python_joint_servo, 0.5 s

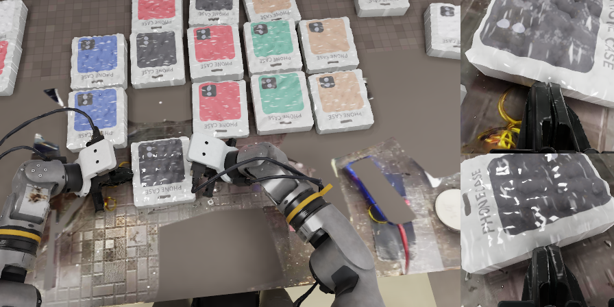R joints -57 -16 46 34 20 22 47, 330 65 14, 12 73 -67, 99 -16 -1, 0. L joints -30 56 -20 25 -19 9 -69, 314 182 16, 30 -69 -66, -92 -40 1, 0. Camera 101 -14 680, 37 2 -93, 4 -100 0
right.servo_j([-0.992, -0.271, 0.810, 0.597, 0.344, 0.379, 0.819])
right.gripper.move(0.000)
left.servo_j([-0.530, 0.970, -0.345, 0.436, -0.334, 0.157, -1.206])
left.gripper.move(0.000)

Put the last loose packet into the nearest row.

right.servo_j([-0.992, -0.373, 0.784, 0.440, 0.380, 0.457, 0.872])
left.servo_j([-0.488, 1.050, -0.294, 0.312, -0.395, 0.258, -1.205])
